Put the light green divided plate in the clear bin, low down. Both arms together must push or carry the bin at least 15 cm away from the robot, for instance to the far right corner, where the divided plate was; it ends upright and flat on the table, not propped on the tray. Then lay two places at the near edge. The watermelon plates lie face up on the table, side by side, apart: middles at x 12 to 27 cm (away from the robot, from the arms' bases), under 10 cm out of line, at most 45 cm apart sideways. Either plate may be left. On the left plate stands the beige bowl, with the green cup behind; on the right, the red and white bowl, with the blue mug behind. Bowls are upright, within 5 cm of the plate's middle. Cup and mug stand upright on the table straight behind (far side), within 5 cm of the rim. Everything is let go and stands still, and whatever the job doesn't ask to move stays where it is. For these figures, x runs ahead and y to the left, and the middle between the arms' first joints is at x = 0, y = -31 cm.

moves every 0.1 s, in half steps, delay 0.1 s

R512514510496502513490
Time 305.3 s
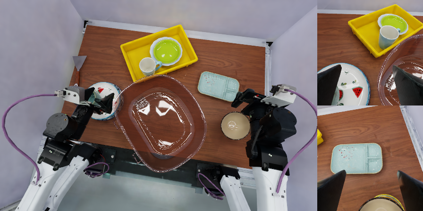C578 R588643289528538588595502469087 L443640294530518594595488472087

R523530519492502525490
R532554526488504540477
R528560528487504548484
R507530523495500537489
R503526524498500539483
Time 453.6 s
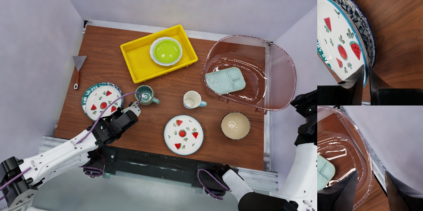C578 R640643285557546568576503435044 L443685274485580557555555438006

L498424525541494530495
L492422527543494530495
L489422524541494530495
L487434520534494523495
L487442520529496518495
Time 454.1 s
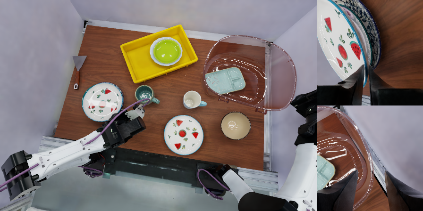C578 R640643285557546568576503435044 L444680275476571566548568444006

L487450520524496515495
L489452520522498513495
L491454520522498513495
L493454519522498511495
L493454519522498511495
L493454519522498511495
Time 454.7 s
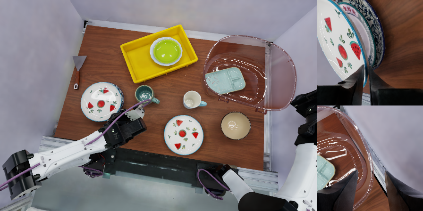C578 R640643285557546568576503435044 L444680275474570567548569446006

L493454519522500513495
L493454519522500513495
L493454519520500513495
L492456517520500513495
L492456517520500513495
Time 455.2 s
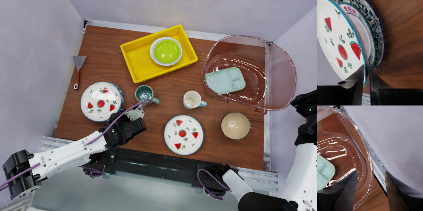C578 R640643285557546568576503435044 L443679275474570567548569446006

L492456517520500511495
L494456517520500511495
L494456517520500511495
L495456519520500511495
L495456519520500511495
L494456517520500511495
L495456519520500511495
L494456517520500511495
L492456517520500511495
L494456517520500511495
L494456517520500511495
L494456517520500511495
L506442497522510509495
L519430475523522507495
L532428453521532505495
L532432443518536501495
L521442450517528504495
L515458449515526508495
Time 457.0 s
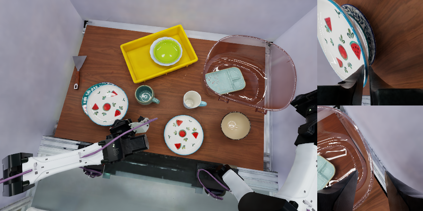C578 R640643285557546568576503435044 L452674264491569572537569438006

L515470447514524510495
L520478441512528512495
L525486436512528510495
L527492435511528508495
L527498433511526506495
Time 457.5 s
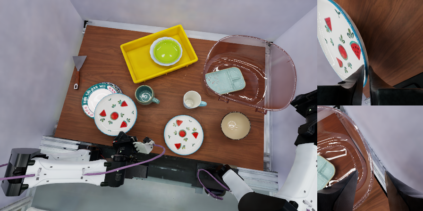C578 R640643285557546568576503435044 L459675249505569573521570432006

L514492460511516506495
L521498465508518503495
L531502465508522501495
L542506457506530501495
L551528462508538503495
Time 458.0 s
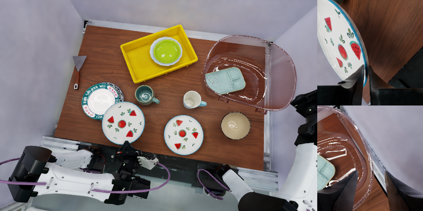C578 R640643285557546568576503435044 L465678239515568572511571430006

L551542478513542506495
L541558502513534508495
L529568518516526510495
L520556525515518506495
L518544526512512502495
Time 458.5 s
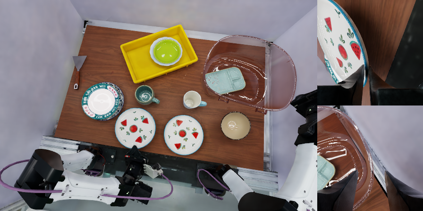C578 R640643285557546568576503435044 L471691235526569567497570429006

L514524524512508500495
L509512523514506500495
L501514508505504503495
L494522499497502505495
L490516501497500507517
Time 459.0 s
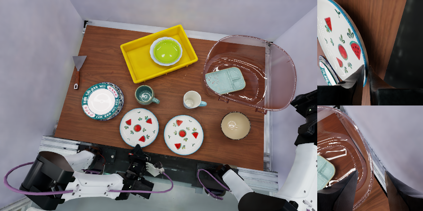C578 R640643285557546568576503435044 L474696236529570565497569428006

L488512504499500506517
L489508506501500506515
L489508506501500506500
L489508506
L489508506
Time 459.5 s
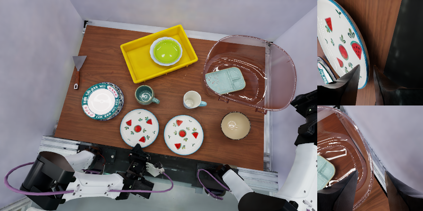C578 R640643285557546568576503435044 L474696235529570565496569427022

L489508506
L495482482500500502500
L502454457498500498500
L503414451
L505382453495498491500
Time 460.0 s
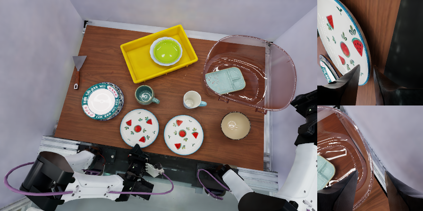C578 R640643285557546568576503435044 L474692232529570565494569428022

L489386481495496497500
L474402504499494504500
L471440510501496510500
L477470507501496510500
L484486500499498506500
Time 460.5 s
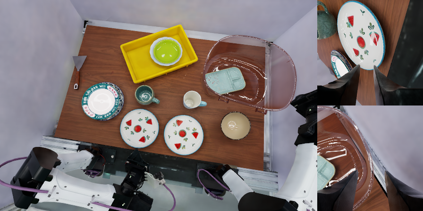C578 R640643285557546568576503435044 L474677230529570565495569428022

L491490495
L497492492
L499492494
L499492494
L499492492
L501492492
L499492492
L499492492
L499492492
L499492492
L499492492
L499492492
L499492492
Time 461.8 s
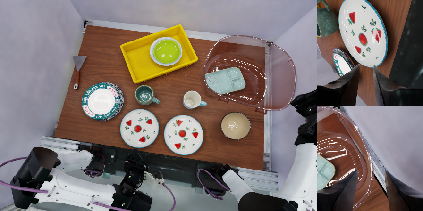C578 R640643285557546568576503435044 L473677231528570565494569428022

L501492494495496497500
L501494494495496497500
L501498494
L499500496
L499502496
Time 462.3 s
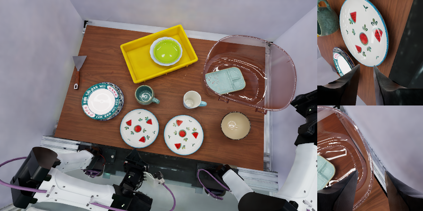C578 R640643285557546568576503435044 L473675231528570565496569428022

L499502496
L499502496
L499502496
L499502496
R474502500492496499500 L483498519494494501500
R447506498484494498500 L462494542492488501500
R437508497479492497500 L455492551492486503500
R418504492475490496500 L443488567492482503500
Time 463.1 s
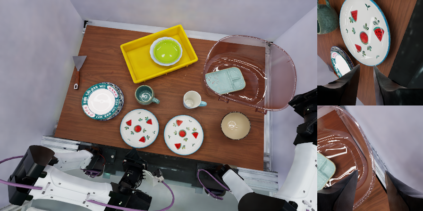C578 R636644286555549568577501437044 L471673234528572564504566425022

R414504480471492494500 L443488567492482503500
R418508476469496494500 L444488563492484501500
R413512472467496495500 L448484560492484499500
R414516468465498495500 L452486556492484497500
R418514467467498495500 L455490553492484499500
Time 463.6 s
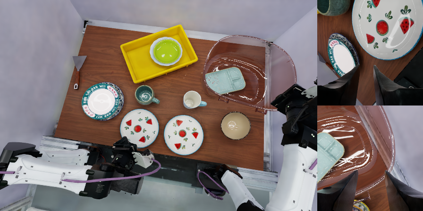C578 R619645285551558564582490444044 L462666247523574563522559423022

R420516465467500493493 L459490552492484497500
R422516465467500493493 L465488550493484493500
R431512468471502492495 L474490544493488493500
R430514464471500492500 L480486541494488489500
R432518461470502490500 L488482540496488484500
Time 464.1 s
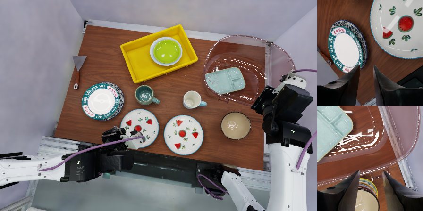C578 R602650282548568556585478453038 L453662257518575564540554426022

R432522461472500488500 L492478542497486482500
R431522458472500486500 L494476541499484480500
R433524455473500484500 L494472543499484478500
R438526452473500482500 L496474543501486478500
R436526451473500480500 L494476543501484478500
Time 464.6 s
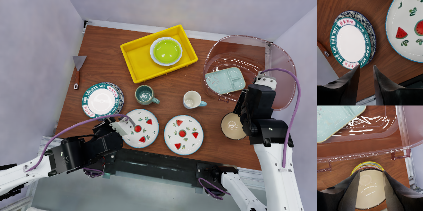C578 R585653278547572551588468464038 L446658265513574565558548434022

R438528446474498477500 L494478541503484479500
R444524448476500477500 L498480541503486479500
R446524447480498475500 L494478543505484479500
R449528445480498473500 L491476546505480477500
R463524451482500474500 L496476543507484479500
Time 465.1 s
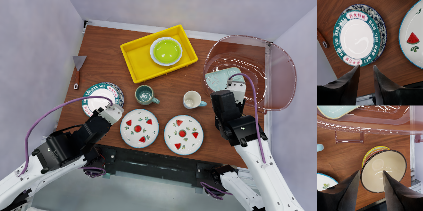C578 R569658272548574547587458476038 L439656271508574567573541446022

R477532453484500474500 L491476548507482477500
R491540455486502472500 L485476551508480475500
R509544462488502475500 L472474559508474471500
R522546471491502479500 L469472563508474471500
R529528480495504482500 L469474563508476471500
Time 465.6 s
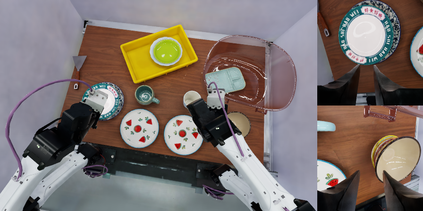C578 R563666266552574543585450482038 L429654278500573568589531467022

R525510490500504486500 L469476563508478471500
R520496497502502488500 L465474562510478468500
R521494495502502488500 L464476560510480470500
R521494493500502486500 L481476553511490476500
R523494491500502486500 L487476548513496480500
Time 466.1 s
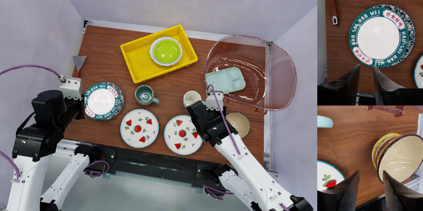C578 R563668267552574543585450482038 L416651284493574567598516493022

R523494489500502486500 L489476546514498482500
R523494489500502486500 L482476545514498482500
R523494489498502486500 L480474545512496486500
R523494489498502486500 L494476543513504490500
R523494489498502486500 L498478541513506492500
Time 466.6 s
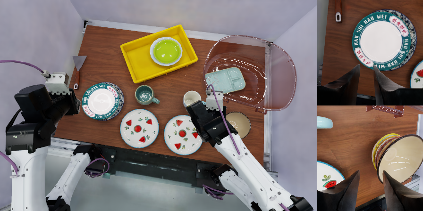C578 R563668267552573543585450482038 L412650286494575566600507501022

R523494489498502486500 L495480537513504492500
R523494489498502486500 L489480536513502492500
R523494489498502486500 L489480538513502492500
R521496489498502488500 L489480538513502492500
R517496489499502490500 L491482538513504494500
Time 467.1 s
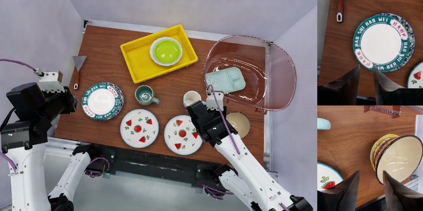C578 R564668267555571543583448481038 L409649287495575566600502506022

R511496492499502494500 L497482535512506496500
R507496493 L501482534512508498500
R505498493 L503482534512508500500
R505498493 L503484532512508500500
R505498493 L502486530512508500500
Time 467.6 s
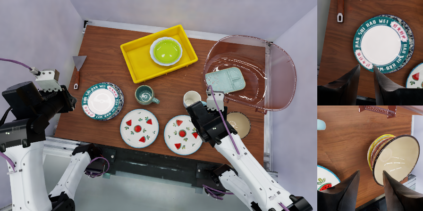C578 R565668266556570543582446481038 L409649288496575566600500507022

R505498493 L502486530512508500500
R505498493 L502486530512508500500
R505498493 L502486530512508500500
R503498493 L502486530512508500500
R503500495 L500488528510506501500
L499490522508504501500
L498492514506504501500
L499492508
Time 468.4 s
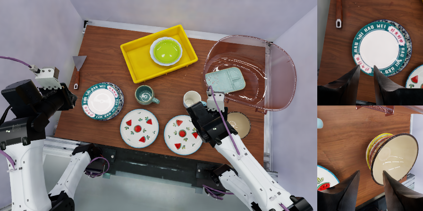C578 R566667266557570543582445481038 L409648291498572569600499504022

L499494506
L499496504
L499496504
L499496504
L499496504
L499496504
L499496504
L499496504
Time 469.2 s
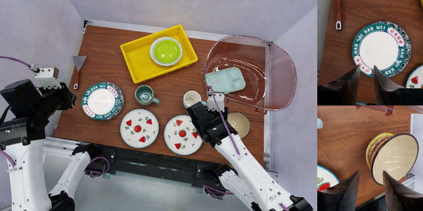C578 R566667266557570543582446481038 L409647291499571570600499503022

hold
hold
hold
hold
R506510501505498503500
R514520502511498506500
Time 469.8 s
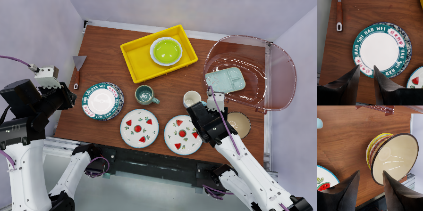C578 R566668265557570543582445481038 L409647292498571570600499503022

R519526503514496510500
R514524514518494512500
R499516522516494510500
R487510524509492509500
R481504523505492507463
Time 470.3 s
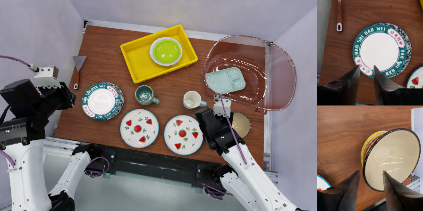C578 R572672263556568547583449476038 L409647292498571570600499503022

R483504519503492506463
R486504514501494506477
R489504510499494504500
R491504507498494502500
R491504507498494502500
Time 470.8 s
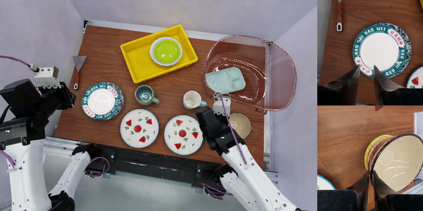C578 R571672265555568548584451475005 L409647292498571570600499503022

R491472509497494505496
R492440511493494507496
R489414510482494513496
R489400510472494518496
R490412501466492519496
R492432487460488518496
R491464481466488513496
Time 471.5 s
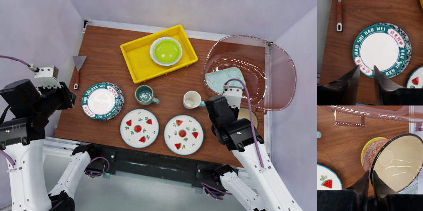C578 R571655268548577541588458477005 L409647292498571570600499503022

R489482483475488508496
R488496490482488505496
R488498498488490504496
R489496506495490505496
R487494510497492505496
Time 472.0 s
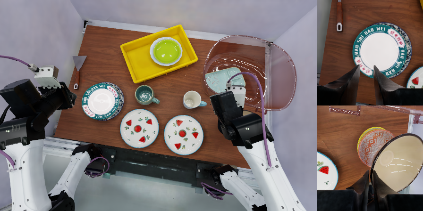C578 R571653264546582534589458482005 L409647292498571570600499503022

R488494512499492504496
R490494512498492502496
R490492512498492502496
R490492512498492502496
R490492512498492502496
R490494512498492502496
R490492512498492502496
R490494512498494502496
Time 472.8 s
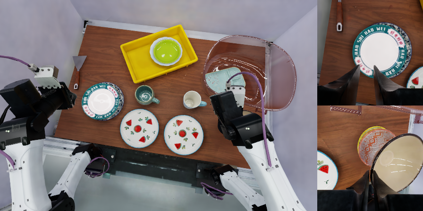C578 R570653264545582534589458483005 L409647292498571570600499503022

R490494512499494504496
R491494509501494504496
R491494509501494504496
R491494509
R491494509
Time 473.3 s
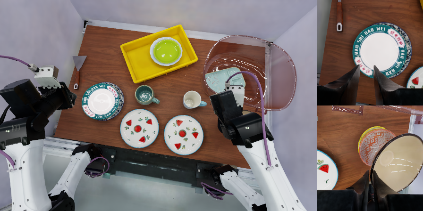C578 R570653264544583534590458485005 L409647292498571570600499503022

R493494509
R493494509
R493494509
R491494509
R493494509
R493492509
R466486503505484503496
R441480497507472503496
R414478492508458503496
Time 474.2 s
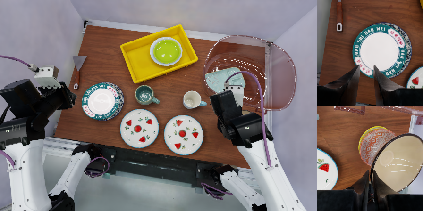C578 R567653264542583536590458489005 L409647292498571570600499503022

R403474488509454505496
R428476490508466503496
R431486496507468503496
R425496501506468501496
R422500503506468501496
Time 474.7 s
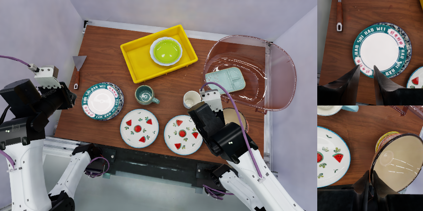C578 R552652261530583547591460513005 L409647292498571570600499503022

R413508501506464499496
R409518499504464499496
R419518498504466499496
R419526496504466497496
R420534491502464498496
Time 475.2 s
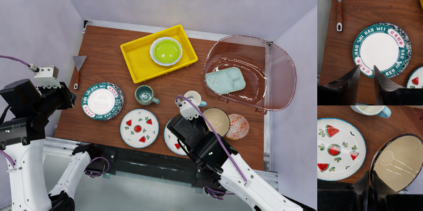C578 R537654259519583553586460533005 L409647292498571570600499503022

R422542489501464496496
R416546490501462496496
R412546493502464498496
R406544494504462499496
R402544490504462501496
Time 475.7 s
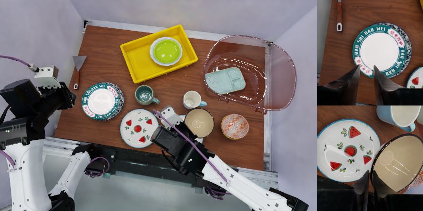C578 R523661256509583555575458551005 L409647292498571570600499503022

R399544488505460503496
R399542488505462503496
R396532491505462505496
R391520490505462509496
R385510490506460511496
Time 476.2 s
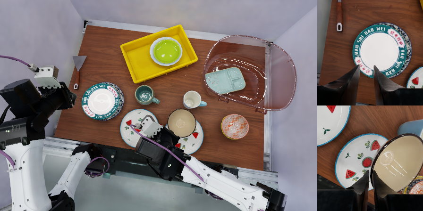C578 R507668253498582557561456566005 L409647292498571570600499503022

R402498494504468514496
R396494491504466516496
R391496488504464514496
R388500482504460512496
R379502475504456512496
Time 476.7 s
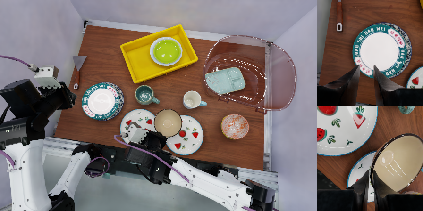C578 R493670251485582556548457576005 L409647292498571570600499503022

R379498473504456512496
R385492476504458514496
R381494475504458514496
R379500473504456514496
R387502474504460514496
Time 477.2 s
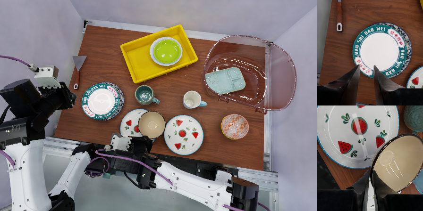C578 R478673247474582551530456585005 L409647292498571570600499503022

R403528472502462512496
R421546473501466508496
R436542479501474508496
R453550483501480508496
R465552483499484508496
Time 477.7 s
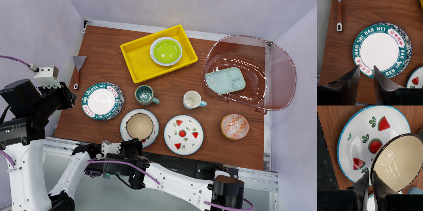C578 R468680244467582547516456588005 L409647292498571570600499503022

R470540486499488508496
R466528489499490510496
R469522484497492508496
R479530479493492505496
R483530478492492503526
